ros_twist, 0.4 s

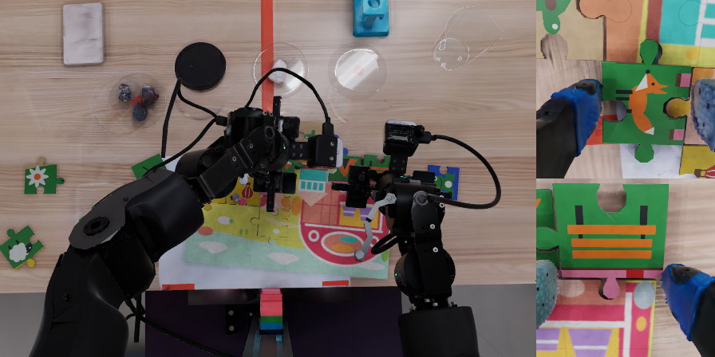R 246 -173 20, 27 -2 -96, -10 -99 -1, 51. L 279 -30 18, -2 -26 -96, -100 8 0, 43. Camera 160 3 848, 11 0 -99, -2 -100 0

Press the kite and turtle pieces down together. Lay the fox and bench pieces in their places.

right_twist: {linear: {x: -0.003, y: 0.000, z: -0.001}, angular: {x: -0.03, y: 0.00, z: -0.02}}
right_gripper: {position: 0.047}
left_twist: {linear: {x: -0.001, y: 0.005, z: -0.004}, angular: {x: 0.02, y: 0.01, z: 0.00}}
left_gripper: {position: 0.039}
